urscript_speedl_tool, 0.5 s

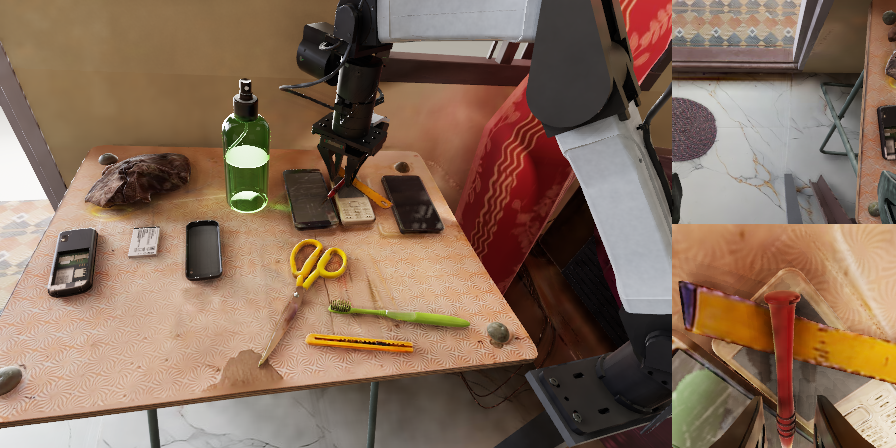R 61 362 509, 1 100 -1, 88 -1 -48, 26. L -488 94 243, -11 89 45, 96 -1 26, 98. Camera 402, 9 68 73, 99 -14 0

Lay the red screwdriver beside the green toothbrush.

speedl(in_tool([-0.001, 0.000, 0.005, 0.00, 0.00, 0.00]), a=5) # right
rq_move(188) # right
speedl(in_tool([0.000, 0.000, 0.000, 0.00, 0.00, 0.00]), a=5) # left
rq_move(0) # left
